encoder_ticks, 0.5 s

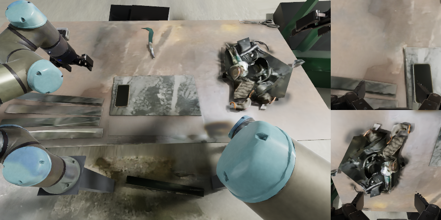R joints 45 -128 112 -96 -71 -41, 370 -497 416, 48 0 -88, -1 100 -1, 87. L joints 53 -111 128 -121 -79 -215, 413 360 219, 31 1 -95, 1 -100 -1, 87. Camera -114 0 749, 50 -2 -87, -3 -100 1
2565,594,3317,956,1240,1582,87,2653,780,3508,670,1148,-403,87

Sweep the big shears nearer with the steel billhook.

2565,594,3317,956,1240,1582,87,2819,730,3385,815,1105,-240,87
